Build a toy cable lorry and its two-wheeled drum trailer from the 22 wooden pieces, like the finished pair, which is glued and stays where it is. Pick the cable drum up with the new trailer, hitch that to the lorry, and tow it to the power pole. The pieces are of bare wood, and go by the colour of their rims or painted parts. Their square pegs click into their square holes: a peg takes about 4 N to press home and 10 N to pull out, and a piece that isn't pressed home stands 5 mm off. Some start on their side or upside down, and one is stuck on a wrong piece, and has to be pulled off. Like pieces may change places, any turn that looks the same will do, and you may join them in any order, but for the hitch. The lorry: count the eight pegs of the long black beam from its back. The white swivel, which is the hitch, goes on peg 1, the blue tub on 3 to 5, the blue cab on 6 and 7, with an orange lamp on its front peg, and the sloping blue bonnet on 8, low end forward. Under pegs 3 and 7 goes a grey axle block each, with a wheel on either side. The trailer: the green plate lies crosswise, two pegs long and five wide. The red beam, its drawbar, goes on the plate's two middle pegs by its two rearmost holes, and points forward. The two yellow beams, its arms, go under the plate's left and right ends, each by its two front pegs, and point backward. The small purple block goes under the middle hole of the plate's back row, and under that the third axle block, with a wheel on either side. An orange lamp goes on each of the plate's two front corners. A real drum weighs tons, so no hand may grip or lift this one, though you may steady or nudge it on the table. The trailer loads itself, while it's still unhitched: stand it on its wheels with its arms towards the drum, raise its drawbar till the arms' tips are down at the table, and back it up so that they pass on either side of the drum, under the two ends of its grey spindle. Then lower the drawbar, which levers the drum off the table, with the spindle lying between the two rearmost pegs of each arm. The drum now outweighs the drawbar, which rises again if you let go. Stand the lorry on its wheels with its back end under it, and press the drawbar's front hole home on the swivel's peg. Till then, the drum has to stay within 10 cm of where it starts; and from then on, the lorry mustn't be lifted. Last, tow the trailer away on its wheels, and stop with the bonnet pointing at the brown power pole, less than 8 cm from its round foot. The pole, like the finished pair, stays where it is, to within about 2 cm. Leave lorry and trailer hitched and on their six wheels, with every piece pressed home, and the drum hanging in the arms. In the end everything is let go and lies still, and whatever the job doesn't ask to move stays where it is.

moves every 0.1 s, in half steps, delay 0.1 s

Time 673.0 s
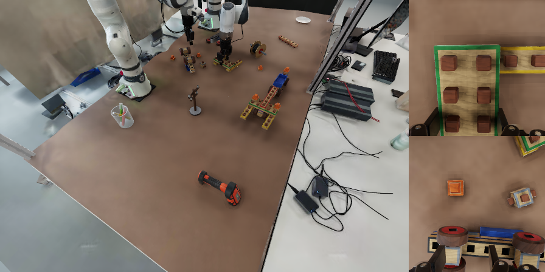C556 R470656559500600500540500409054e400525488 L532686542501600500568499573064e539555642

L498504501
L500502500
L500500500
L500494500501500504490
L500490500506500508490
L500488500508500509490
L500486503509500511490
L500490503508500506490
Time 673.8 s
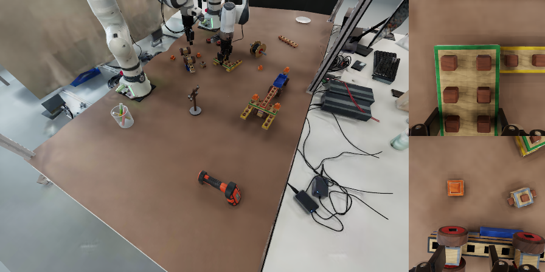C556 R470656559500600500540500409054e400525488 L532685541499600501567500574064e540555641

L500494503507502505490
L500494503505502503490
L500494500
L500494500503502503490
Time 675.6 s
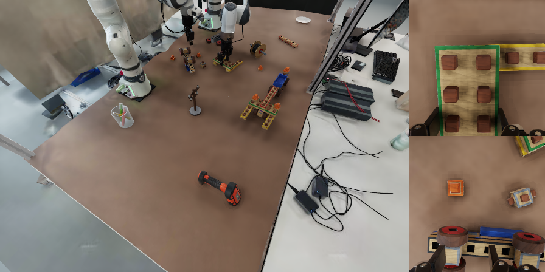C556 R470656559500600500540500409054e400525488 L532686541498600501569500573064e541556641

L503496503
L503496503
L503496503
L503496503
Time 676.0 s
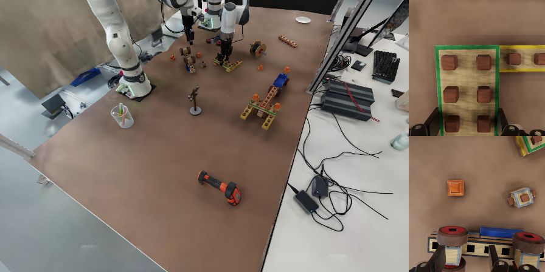C556 R470656559500600500540500409054e400525488 L532686541498600501568500574064e541556641

L503496503
L503496503
L504496502
L503496500
hold
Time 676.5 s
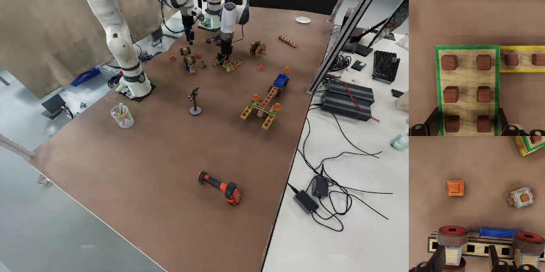C556 R470656559500600500540500409054e400525488 L532685541499600501568499574064e540556641

hold
hold
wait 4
L497502497503500503490
L497502497
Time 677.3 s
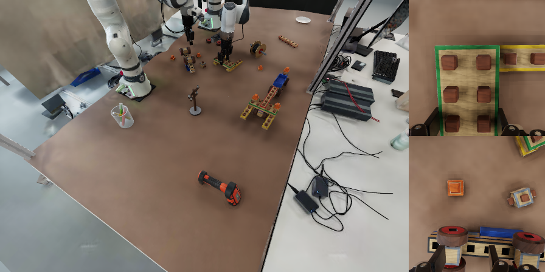C556 R470656559500600500540500409054e400525488 L532685541499600501568500574064e540555641

L497502497
L499504498501500502490
L499504498
L499504498
L499504498
L499504498500500500490
L499504498
L499504498
L497504497
L499502496499500498490
L499502496
L499500496497500497490
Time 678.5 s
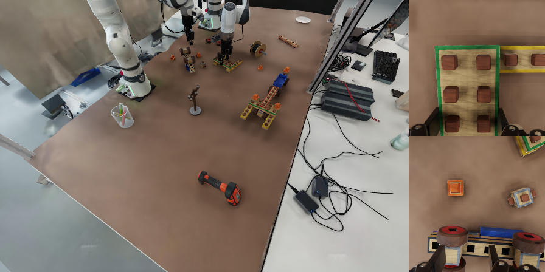C556 R470656559500600500540500409054e400525488 L532686541499600501568499574064e540555641

L500502497
L500502497495500497490
L502502499495500497490
L502502499495500497490
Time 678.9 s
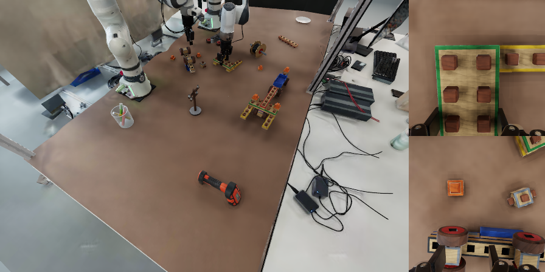C556 R470656559500600500540500409054e400525488 L532686541500600501568500573064e540555641

L503504503496500495490
L502504506496500495490
L504502507
L504500507
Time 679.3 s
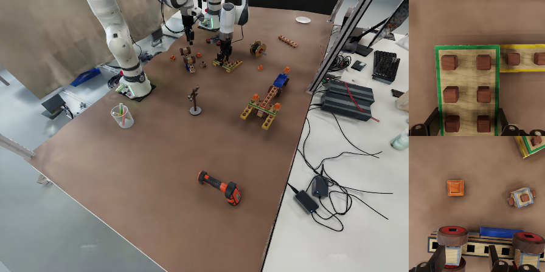C556 R470656559500600500540500409054e400525488 L532686540501600499568500574064e539555641

L504498507
L504498507
L504498507
L504498507
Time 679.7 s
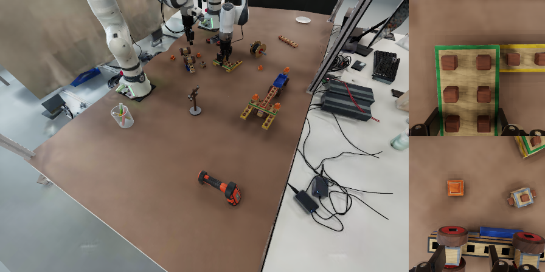C556 R470656559500600500540500409054e400525488 L532686540502600498568501574064e539555641

L502498506
L501498504
hold
hold
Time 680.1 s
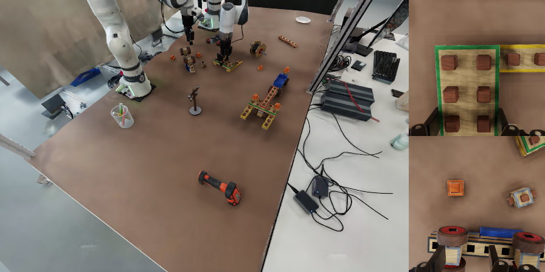C556 R470656559500600500540500409054e400525488 L532686541502600498568500574064e539555641

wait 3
L499500498
L499504498
L499506498
L499508498
L500514500
L498520501
L500526503
L498530504
L498536507503500500490
L498542507
L498548510
L496552511
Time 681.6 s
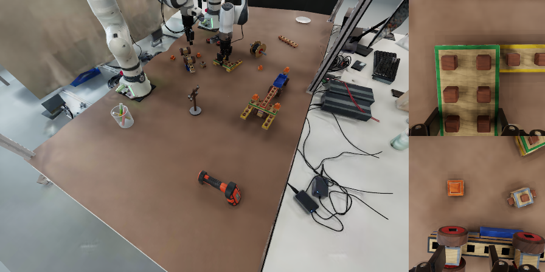C556 R470656559500600500540500409054e400525488 L532686541503600498568499573064e539555641

L497558513
L496564514505500503490
L496568517505500503490
L496574517507500505490
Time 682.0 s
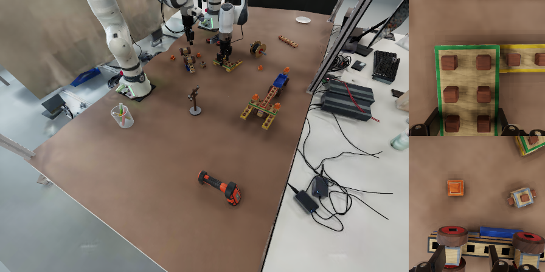C556 R470656559500600500540500409054e400525488 L532687541503600498568499573064e538555641

L494578518507500505490
L494584521507500505490
L494584521507500505490
L494588521508500506490
L494590524508500506490
L492588522505500509490
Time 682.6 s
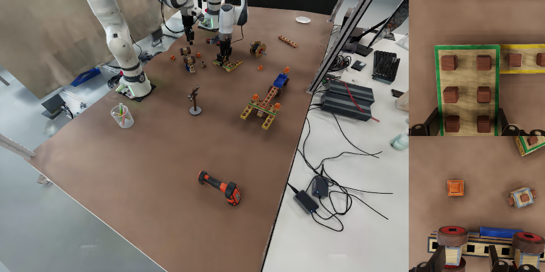C556 R470656559500600500540500409054e400525488 L532688541503600498568499574064e538555641

L500500500500500500490
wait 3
L500506503
L500512503
L499518506
L498522507501500502490
L499528508
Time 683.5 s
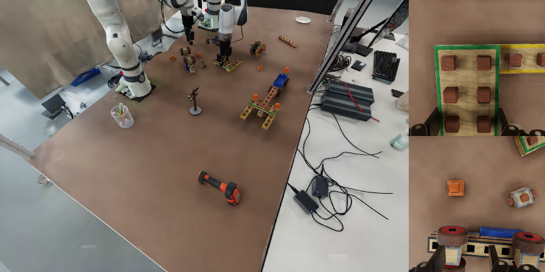C556 R470656559500600500540500409054e400525488 L532688541504600498568499573064e538555641

L498534510
L497538513504500502490
L497544513
L496550514
L497556515505500503490
L496560517505500503490
L495566519507500505490
L495572519507500505490
L495576522507500505490
L495576522507500505490
L495576522507500505490
L495576522507500505490
L495576522507500505490
L495576522507500505490
L495576522507500505490
L495576522507500505490
L495576522507500505490
L496558517505500503490
L497538513
L499520506501500502490
L501502502
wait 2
L501502502500500500516
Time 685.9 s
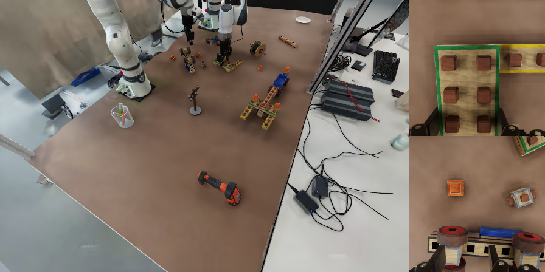C556 R470656559500600500540500409054e400525488 L532688541504600497568499573064e538555641

L501502502500500500516
L501502502500500500516
L498502501500500500510
L494500499
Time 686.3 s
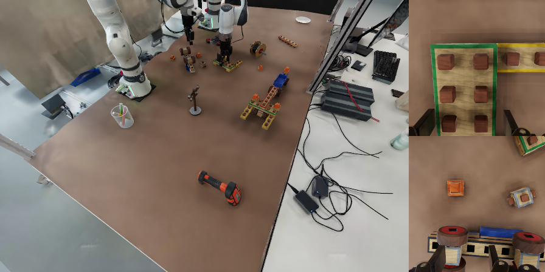C556 R470656559500600500540500409054e400525488 L533688542505600498568499574079e538555641

L493498498
L493498498
L496498498
hold
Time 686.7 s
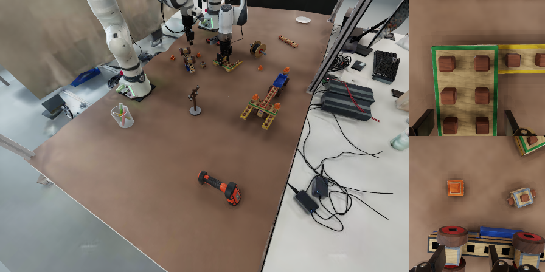C556 R470656559500600500540500409054e400525488 L532688542505600498568499573080e537554641

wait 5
L500482500
L498464501
L505438512501494502500
L511418525501490502500
L511430532504490502500
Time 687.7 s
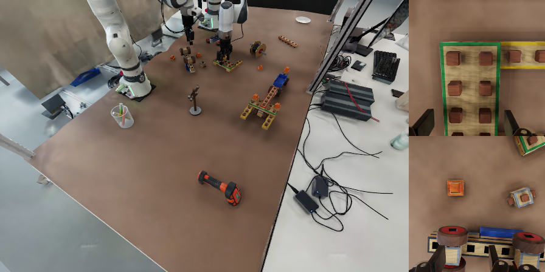C556 R470656559500600500540500409054e400525488 L533684540504600496567500574080e537552643

L525440555505482503500
L532452572505472503500
L537462581507468505500
L542462588507464505500
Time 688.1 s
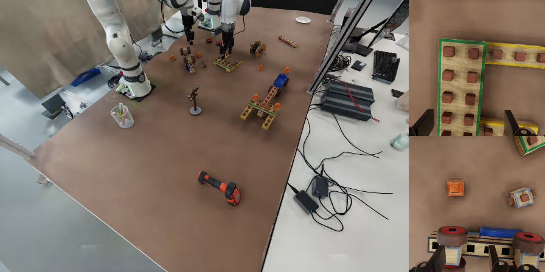C556 R470656559500600500540500409054e400525488 L537675545504600496559501581080e536545649

L543460589504462505500
L541460583504464505500
L541458583503464503500
L542458582503462503500
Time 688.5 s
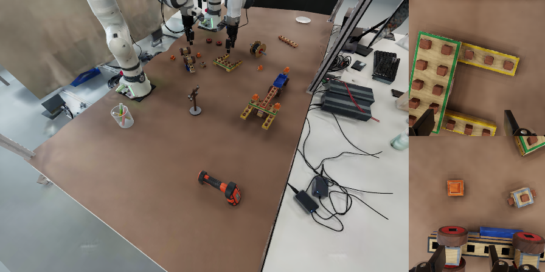C556 R470656559500600500540500409054e400525488 L544669556502600498543501590080e536539657

L540460579503464503500
R506510508 L541458580503464503500
R516518516 L542458582503462503500
R518520519 L534464568503468503500
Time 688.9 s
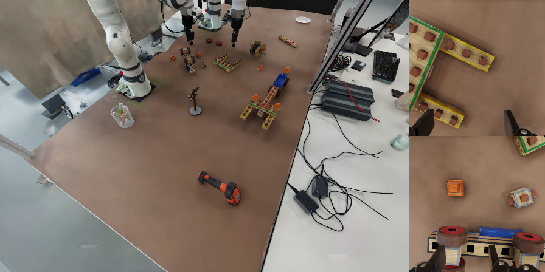C556 R470657559500600500541500409054e401525488 L552664567501600499526501597080e534533666

R532538538 L530468564504472502500
R547554557 L524470560504474502500
R546552558 L516478547504480502500
R551562567507502502500 L509482539504484502500
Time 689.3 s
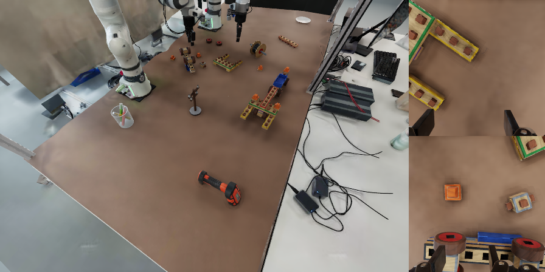C556 R473660561501600497541497409054e406526490 L558659576501600498510502600080e532529674

R554562567507502502500 L504486530505488503500
R552560566506502501500 L502488524505490503500
R542550556506502501500 L500492518505494503500
R536546553506502501500 L499494514505496503500
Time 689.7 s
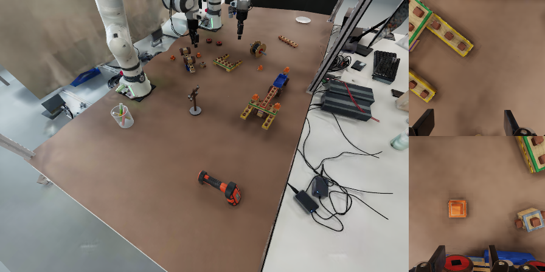C556 R479666567501600498541498409054e416530493 L560657579501600498504502600080e531528677

R533542548506502501500 L495496509505498503500
R530538545 L494496508505498503500
R527534542 L492498506
R525532539 L495498507
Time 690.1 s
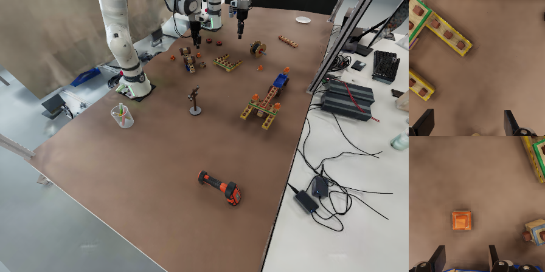C556 R481669570501600498540498409054e422533496 L560657579500600498503502600080e530527677

R521528532 L495498504
R517528527 L497496500
R515530524 L496496495
R514534523 L498496494
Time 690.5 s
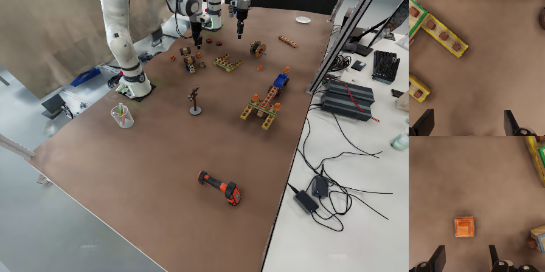C556 R483671571500600498540498409054e424534497 L559657581500600500503500600080e530527678

R512534524 L499498493
R511528522 L501500494
R511524522 L502502496
R512518521 L500504497
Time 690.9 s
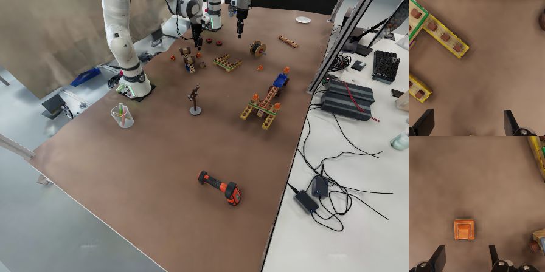C556 R483674572500600498540498409054e426535498 L559656580499600500503500600080e530527678

R512516521 L500504497
R511514519 L500504497
R511516519 L500504497
R508516516 L500504497
